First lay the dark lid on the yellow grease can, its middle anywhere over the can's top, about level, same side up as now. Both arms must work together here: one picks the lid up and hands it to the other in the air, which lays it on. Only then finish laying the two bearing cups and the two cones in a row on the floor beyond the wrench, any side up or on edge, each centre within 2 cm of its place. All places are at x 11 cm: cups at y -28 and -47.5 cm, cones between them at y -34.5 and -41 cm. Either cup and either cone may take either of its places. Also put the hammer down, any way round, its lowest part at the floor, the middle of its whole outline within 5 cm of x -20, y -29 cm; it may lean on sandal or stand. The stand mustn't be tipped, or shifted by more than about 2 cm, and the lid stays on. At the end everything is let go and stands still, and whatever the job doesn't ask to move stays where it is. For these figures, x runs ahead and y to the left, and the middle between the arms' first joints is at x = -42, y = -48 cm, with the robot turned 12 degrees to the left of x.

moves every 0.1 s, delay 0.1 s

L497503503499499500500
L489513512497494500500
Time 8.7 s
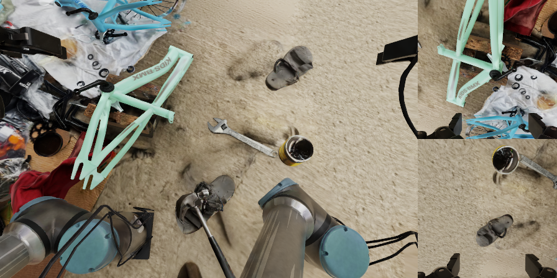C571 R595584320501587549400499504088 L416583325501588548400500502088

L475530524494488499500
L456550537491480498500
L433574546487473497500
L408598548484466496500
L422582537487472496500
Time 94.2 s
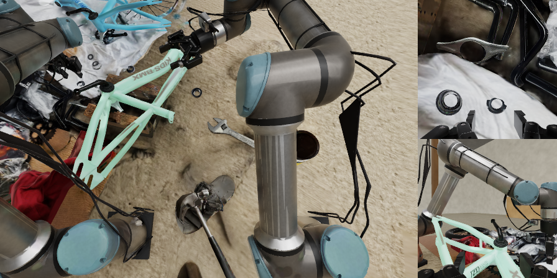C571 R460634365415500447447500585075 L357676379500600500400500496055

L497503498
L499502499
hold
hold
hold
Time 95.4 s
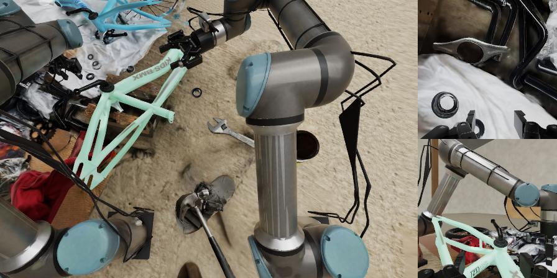C571 R460634365415500447447500585075 L356678379500600500400500494055

L512507515500491500500
L513508516500491500500
L513509515500491500500
L513510516500491500500
L513511516500491500500
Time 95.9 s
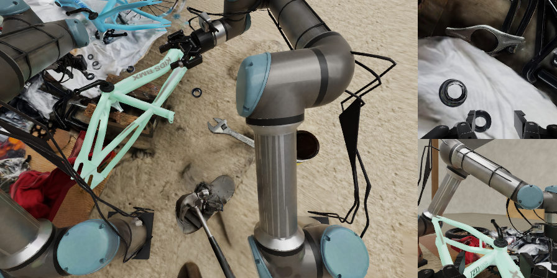C571 R460634365415500447447500585075 L360680384500600500401500485055

L511509513500492500500
L510511512500493500500
L509512511500494500500
L507513509501495500500
L506514508501496500500
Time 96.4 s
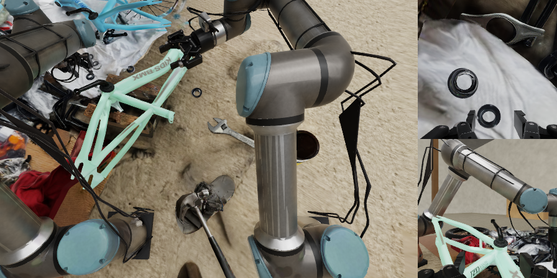C571 R460634365415500447447500585075 L363684388500600499403500476055

L504513506
L503512504
L502511502
L502510500
L501510500
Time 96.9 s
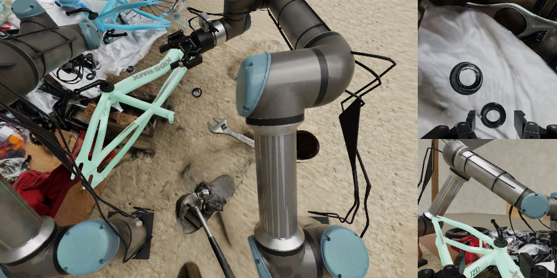C571 R460634365415500447447500585075 L364687389500600500403500474055

L501509500
L501507500
L501505500
L501503500500500500460
L501502499500500500460
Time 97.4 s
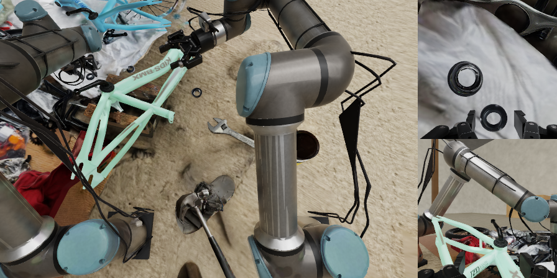C571 R460634365415500447447500585075 L364689389500600500403500474055

L501501499500500500460
hold
L501500500500500500460
L501499500500500500464
L501490500500500500464
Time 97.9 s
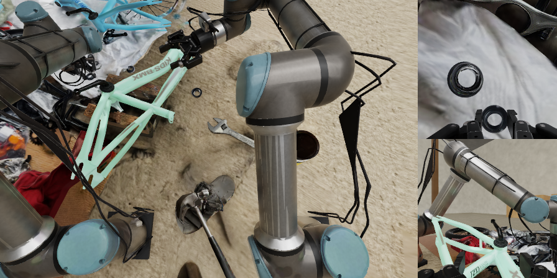C571 R460634365415500447447500585075 L364689389500600500403500474037

L501481500500500500464
L506465498500498500490
L510449497500496500490
L522439494500492500490
L532434491500488500490
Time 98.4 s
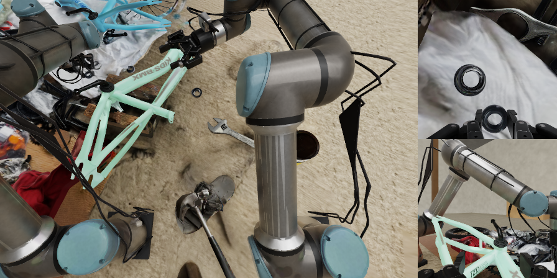C571 R460634365415500447447500585075 L365683388500600500404500472037

L539435489500486500490
L542437487500484500490
L537448488500486500490
L531457489500488500490
L521470493500492500490
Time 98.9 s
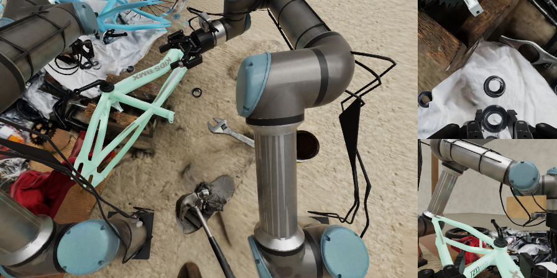C571 R460634365415500447447500585075 L376665386500600500409500459037

L513481495500495500490
L507488497
L503493498
L502495499
L501497499
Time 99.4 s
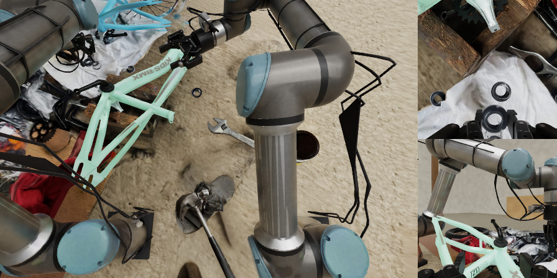C571 R460634365415500447447500585075 L380660384500600500411500454037

L500497500
hold
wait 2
L509495501
L535482501
L572463498500498500490
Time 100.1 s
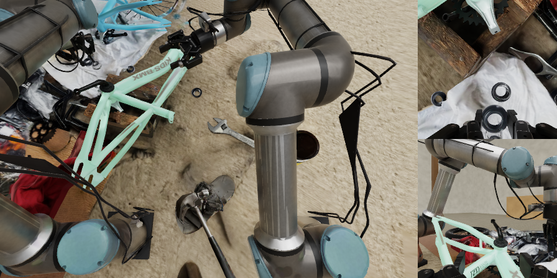C571 R460634365415500447447500585075 L381659384500600500411500454037

L611443491500497500490
L598451490500497500490
L620439478500496500490
L590455480500497500490
L608445467500496500490
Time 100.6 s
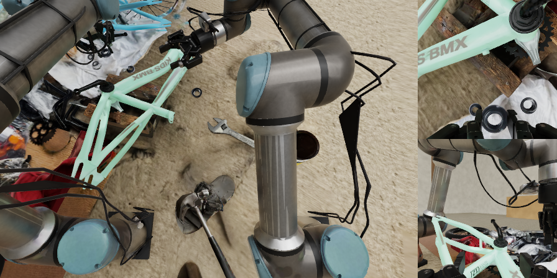C571 R460634365415500447447500585075 L408645382500600500412500452037

L618439454500496500490
L596450459500497500490
L598448450500496500490
L586453449500497500490
L570462454500497500490
